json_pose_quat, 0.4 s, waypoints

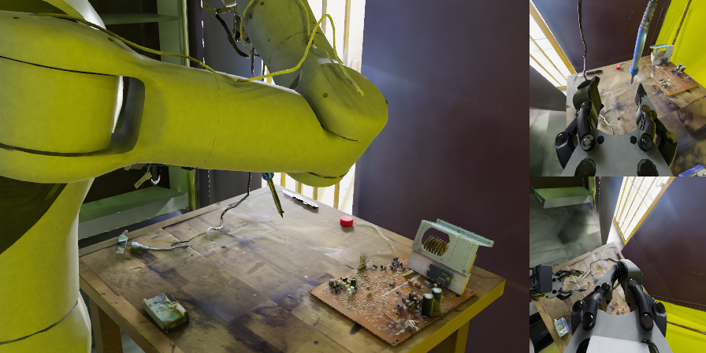R 478 157 433, 53 69 -50, 85 -43 30, 4. L 396 189 207, 95 -24 -19, -24 -97 0, 57. Camera -90 -696 553, 52 77 -36, 83 -56 0
{"right": {"position": [0.478, 0.157, 0.433], "rotation": [0.139, -0.696, -0.513, -0.482], "gripper": 0.004}, "left": {"position": [0.396, 0.189, 0.207], "rotation": [0.080, 0.766, -0.093, 0.631], "gripper": 0.057}}

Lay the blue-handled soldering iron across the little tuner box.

{"right": {"gripper": 0.000}, "left": {"position": [0.395, 0.177, 0.215], "rotation": [0.086, 0.755, -0.095, 0.643], "gripper": 0.058}}
